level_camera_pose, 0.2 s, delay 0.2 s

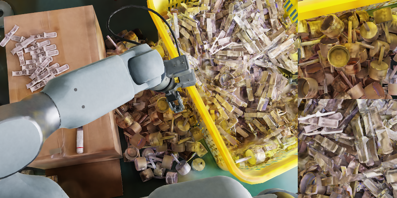R 445 913 397, -44 57 69, 83 -2 55, 101. L 95 921 286, 37 93 9, 22 1 -98, 101. Camera 1105, 0 96 28, 100 0 0
R611728349456557569583498555101 L524730322537593509522501402101

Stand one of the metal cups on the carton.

L527733311537593509522501403101
